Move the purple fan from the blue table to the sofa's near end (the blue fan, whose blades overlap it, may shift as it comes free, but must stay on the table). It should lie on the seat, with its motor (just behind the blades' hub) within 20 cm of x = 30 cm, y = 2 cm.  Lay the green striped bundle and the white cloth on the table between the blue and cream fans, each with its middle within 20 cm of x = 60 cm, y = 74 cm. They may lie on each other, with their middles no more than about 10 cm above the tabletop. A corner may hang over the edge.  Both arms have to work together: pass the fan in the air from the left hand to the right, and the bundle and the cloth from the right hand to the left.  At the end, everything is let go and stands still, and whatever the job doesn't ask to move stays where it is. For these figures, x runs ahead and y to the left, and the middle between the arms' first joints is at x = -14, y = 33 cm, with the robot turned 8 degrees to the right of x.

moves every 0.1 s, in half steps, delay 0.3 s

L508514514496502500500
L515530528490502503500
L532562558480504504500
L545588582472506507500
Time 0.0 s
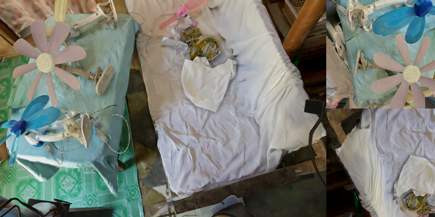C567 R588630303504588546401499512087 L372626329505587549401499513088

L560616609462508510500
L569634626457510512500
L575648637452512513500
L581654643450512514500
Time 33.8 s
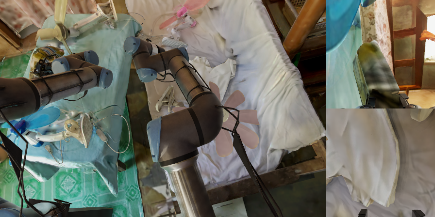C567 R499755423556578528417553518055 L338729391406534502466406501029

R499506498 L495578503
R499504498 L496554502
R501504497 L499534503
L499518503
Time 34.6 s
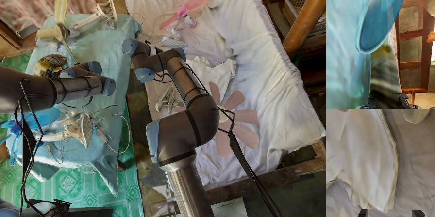C567 R499758423558577526419555520055 L336746392406534501466406501029

R499494503
R499494503
R499496503
hold
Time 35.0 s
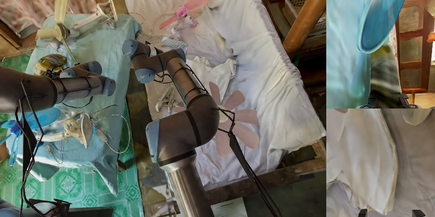C567 R499758423558577526419555519055 L335746392406534501466406501029

hold
hold
hold
hold
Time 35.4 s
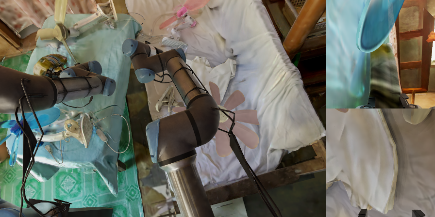C567 R499758423558577526419555520055 L335746392406534502466406501029

hold
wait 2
R512516505504498500500 L502500499500500500531
R523532513506498499500 L502500499500500500531
R546558525512496498500 L502500499500500500532
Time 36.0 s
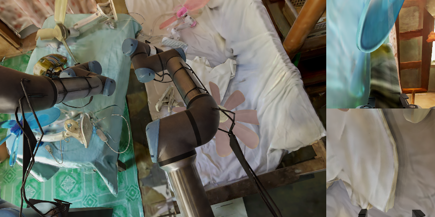C567 R499757423558577526419555520055 L335746392406534501466406501029

R563580536516494496500 L502500499502500499531
R571590541518494495500 L506500499501500490526
R574592544518494495500 L513500499501500481511
R566582537513496495500 L525498500500500463500
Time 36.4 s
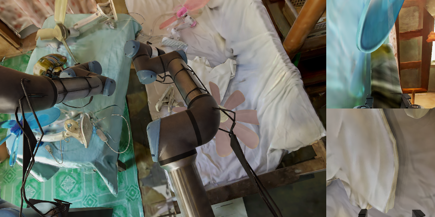C567 R504763426558575531419554521055 L336746392406535502466406501055

R559572532510496497500 L535498501501500447500
R548556529506498499500 L546496500500500434500
R540548523 L556492501500502425500
R528534517502500499460 L572476502499502428500
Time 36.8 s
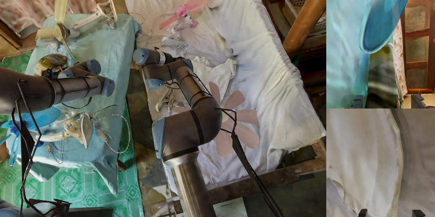C567 R511772430559573536419555522055 L338746392410543501457410501060

R517522511502500499460 L586458503500502434500
R510512506502500499460 L599430502500510445500
R506506503 L608408502498516455500
R503506501500500500460 L615374501496534468500
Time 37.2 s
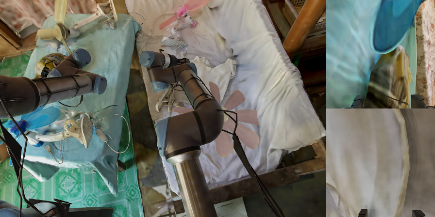C567 R515778433559572537419555523055 L345744391427568501432427501060

R502508499498498501471 L617348502497548479500
R510494510502498504471 L623330499500556484500
R521482521506496506471 L626320497505558484500
R534462534509496511490 L636320489513552474506
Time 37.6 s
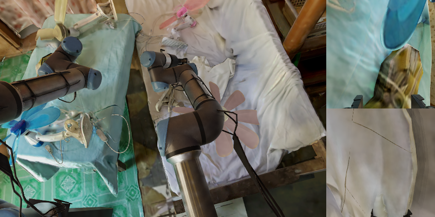C567 R516777434559571538420555523029 L358732392440580506420440508060

R544444547513494516490 L642324484520544466506
R547418552518492520490 L652332473528532451512
R544398556520492523490 L660338467533522440512
R530370543521490530490 L667344463537516430514
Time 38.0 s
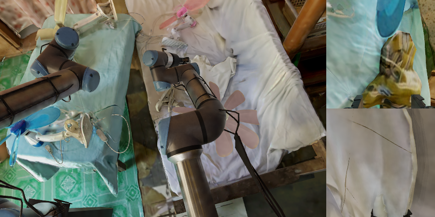C567 R520774437556573541417550523029 L376708391453585523419448526062

R516348530521490534490 L672346460540510423513
R502326515520490537490 L677350460541514420514
R491312505519488540490 L678354459541520418512
R483302498519488540490 L677366462540534423511
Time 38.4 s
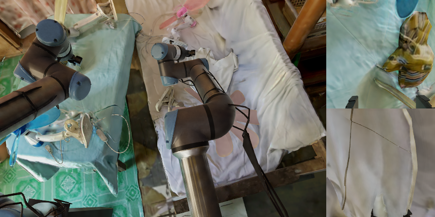C567 R524763442547574548412540524029 L393691388475589537410465526072

R478298494520488541490 L676376463538548429509
R476296490519490542490 L665396468535564440505
R474296487520492544490 L654414472535574451500
R473298480518496545490 L642432476533582461500
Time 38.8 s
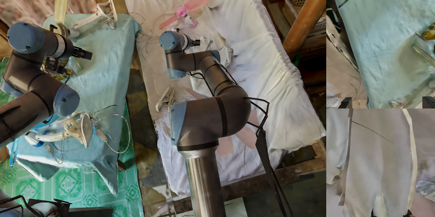C567 R522738443530577556405521522029 L417673383514583554406494534085

R472302474517502548490 L631444480534586467500
R471308464516510550490 L617456484531582474500
R470314455515520556490 L606462485530578476500
R470324441510530560490 L586468489524564482500
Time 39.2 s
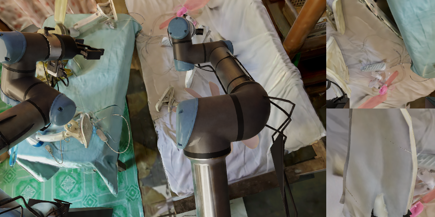C567 R519717441516577562402504521029 L433665380543571555419503559088

R469332431508540564490 L566476491520550487500
R469342419505548568490 L543484495513534491500
R468350413502556570490 L524490498509520495500
R468354408500560571490 L512496500505510497500
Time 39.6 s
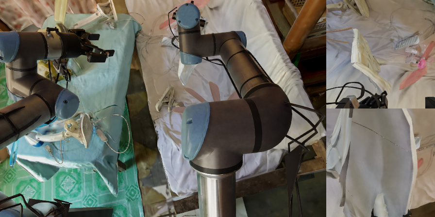C567 R516695436504575566407480529028 L445661378565560546441502581088

R468358404498562572490 L505498502
R468368408499560569490
R469378414499556564490
R475402429499546553490
